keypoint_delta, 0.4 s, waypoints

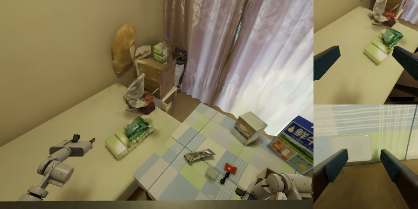R 415 882 176, 0 100 0, 72 0 70, 57. L -424 761 471, -2 65 76, 100 4 -1, 94. Base. Camera 949, 0 71 71, 100 0 0

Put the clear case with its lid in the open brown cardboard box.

R480513479499499494498500507 L499500500502500499502500500 B500500497
